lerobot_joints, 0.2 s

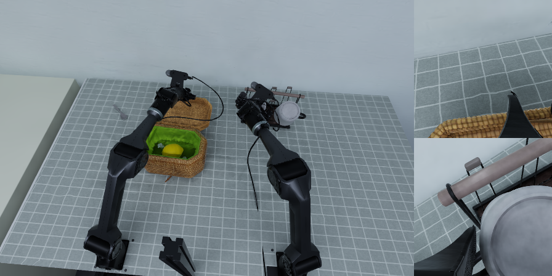R joints 21 129 -111 -44 46 79, 576 -179 143, 70 -26 -67, -51 -84 -21, 99. L joints -16 138 -129 10 34 -10, 642 137 133, 76 -12 -64, -19 -98 -4, 34. Camera -96 -22 911, 54 4 -84, 8 -100 1
{"right_j1.pos": 21.0, "right_j2.pos": 129.1, "right_j3.pos": -111.0, "right_j4.pos": -43.5, "right_j5.pos": 45.9, "right_j6.pos": 79.0, "right_grip.pos": 99, "left_j1.pos": -15.7, "left_j2.pos": 137.8, "left_j3.pos": -128.8, "left_j4.pos": 9.8, "left_j5.pos": 34.5, "left_j6.pos": -10.3, "left_grip.pos": 34}

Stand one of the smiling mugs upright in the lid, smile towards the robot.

{"right_j1.pos": 20.7, "right_j2.pos": 129.2, "right_j3.pos": -110.9, "right_j4.pos": -43.2, "right_j5.pos": 44.6, "right_j6.pos": 78.1, "right_grip.pos": 100, "left_j1.pos": -16.1, "left_j2.pos": 137.8, "left_j3.pos": -128.7, "left_j4.pos": 10.0, "left_j5.pos": 34.6, "left_j6.pos": -13.2, "left_grip.pos": 35}
